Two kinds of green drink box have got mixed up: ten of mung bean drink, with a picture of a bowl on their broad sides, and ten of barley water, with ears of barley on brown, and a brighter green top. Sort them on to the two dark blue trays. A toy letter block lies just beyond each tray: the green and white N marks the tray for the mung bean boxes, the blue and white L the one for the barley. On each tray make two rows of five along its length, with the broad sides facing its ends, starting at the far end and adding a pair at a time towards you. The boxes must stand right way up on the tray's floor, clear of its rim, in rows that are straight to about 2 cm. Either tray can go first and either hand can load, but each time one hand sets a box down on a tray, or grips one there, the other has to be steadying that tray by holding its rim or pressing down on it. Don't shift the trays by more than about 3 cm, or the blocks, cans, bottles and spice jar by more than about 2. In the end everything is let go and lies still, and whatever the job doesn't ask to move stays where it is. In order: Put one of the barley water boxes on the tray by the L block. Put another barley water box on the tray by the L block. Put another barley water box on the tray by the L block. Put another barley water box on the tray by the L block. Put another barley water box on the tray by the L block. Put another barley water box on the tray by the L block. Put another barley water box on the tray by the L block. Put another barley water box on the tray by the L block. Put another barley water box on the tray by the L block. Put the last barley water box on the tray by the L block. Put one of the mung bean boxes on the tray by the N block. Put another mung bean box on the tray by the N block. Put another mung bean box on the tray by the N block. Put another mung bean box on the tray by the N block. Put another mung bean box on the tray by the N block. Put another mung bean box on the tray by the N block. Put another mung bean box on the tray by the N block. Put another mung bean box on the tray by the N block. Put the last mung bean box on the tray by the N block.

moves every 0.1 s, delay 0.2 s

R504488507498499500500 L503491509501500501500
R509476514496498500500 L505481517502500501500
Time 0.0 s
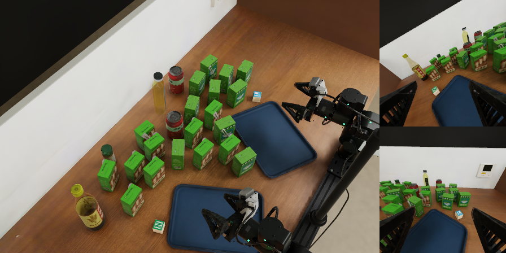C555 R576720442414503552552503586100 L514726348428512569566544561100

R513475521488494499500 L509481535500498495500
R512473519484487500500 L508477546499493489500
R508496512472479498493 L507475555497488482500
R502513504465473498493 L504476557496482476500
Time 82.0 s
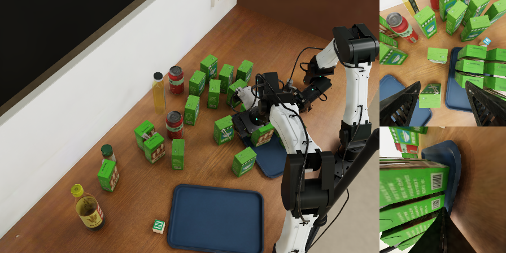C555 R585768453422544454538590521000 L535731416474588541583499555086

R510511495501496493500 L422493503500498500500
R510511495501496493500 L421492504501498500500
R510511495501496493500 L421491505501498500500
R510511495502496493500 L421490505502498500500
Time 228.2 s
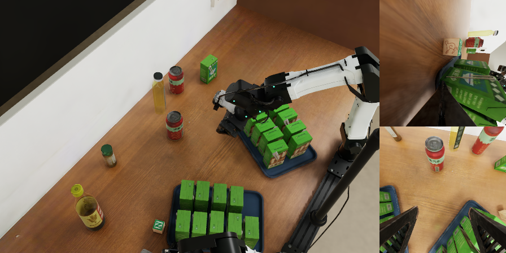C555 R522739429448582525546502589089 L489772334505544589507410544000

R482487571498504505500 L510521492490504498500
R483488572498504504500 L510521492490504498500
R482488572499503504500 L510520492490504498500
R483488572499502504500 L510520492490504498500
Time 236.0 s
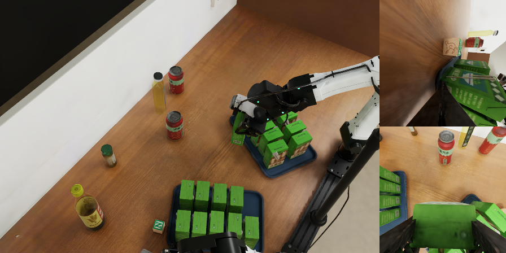C555 R537735410440579513526504596056 L489772334505544589507410544000

R520482440499499508490 L510519492490504498500
R513487438499500508490 L510519492490504498500
R508491437498501508490 L510519492490504498500
R497504443498503507490 L510519492490504498500
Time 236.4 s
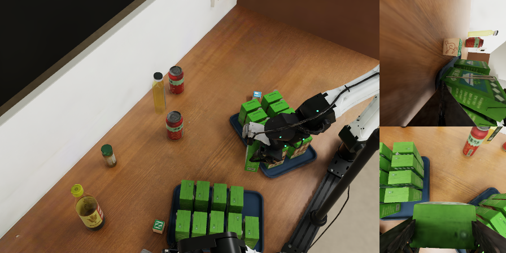C555 R545736384439579505514504599056 L489772334505544589507410544000

R488512448498503507490 L510519492490504498500
R479509461497504509490 L510519492490504498500
R476505471497504509490 L510519492490504498500
R477501486498505508490 L510519492490504498500
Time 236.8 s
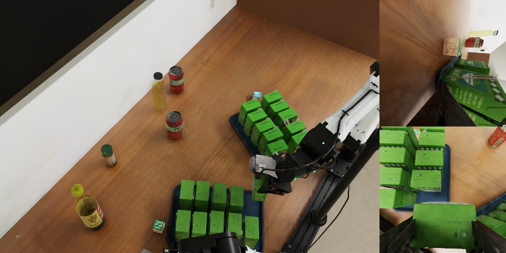C555 R547748365441581503509503600056 L489772334505544589507410544000

R480500495499505507490 L510520492490504498500
R482496498499504507490 L510520492490504498500
R484495500499504507490 L510520492490504498500
R487495502500503506490 L510520492490504498500
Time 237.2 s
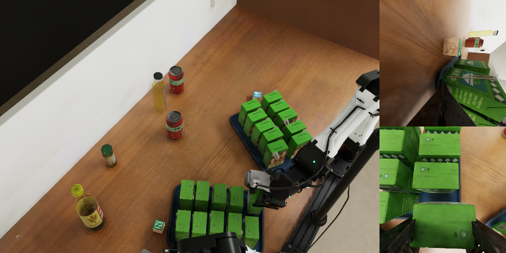C555 R544755361440580503510504599056 L489772334505544589507410544000

R488495502500503506490 L510520492490504498500
R493501503501502503490 L510520492490504498500
R498508504502501500490 L510520492490504498500
R499505504 L510521492490504498500
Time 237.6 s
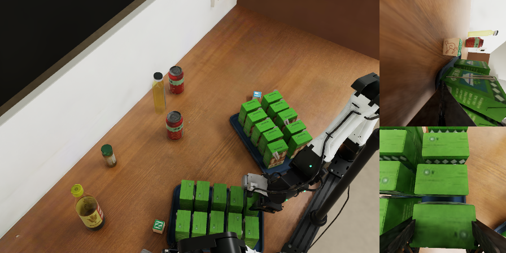C555 R542758360439579502510505599056 L489772334505544589507410544000

R499503504 L510521492490504498500
R500503505 L510521492490504498500
R499503505 L510520492490504498500
R500503505 L510521492490504498500
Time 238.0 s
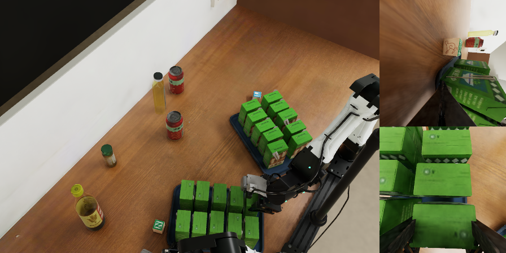C555 R541758359439579502510505599056 L489772334505544589507410544000

R500503505 L510521492490504498500
R500503505 L510520492490504498500
R500503505 L510520492490504498500
R497499501501501501525 L510520492490504498500
R495495498500501502525 L510520492490504498500
R495475496499501503518 L510520492490504498500
R494451494497501506500 L510520492490504498500
R492438493496502507500 L510520492490504498500
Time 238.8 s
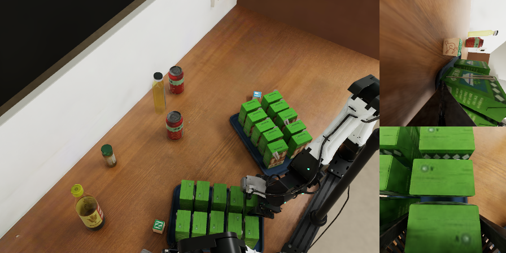C555 R542760360441581504510503599079 L489772334505544589507410544000

R489427489494502509500 L510520492490504498500
R492436490495501508500 L510520492490504498500
R496449493496501506500 L510521492490504498500
R497462495497501505500 L510521492490504498500
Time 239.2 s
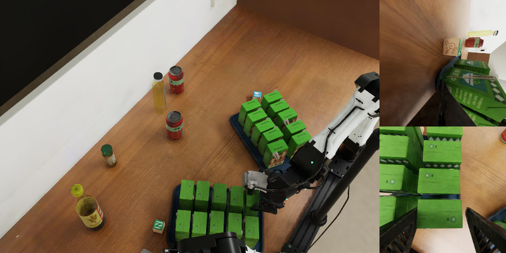C555 R543749360443582506510500599079 L489772334505544589507410544000

R495467494496501506500 L510521492490504498500
R493468493495501508500 L510521492490504498500
R493470494495501507500 L510521492490504498500
R494470494495501507500 L510521492490504498500
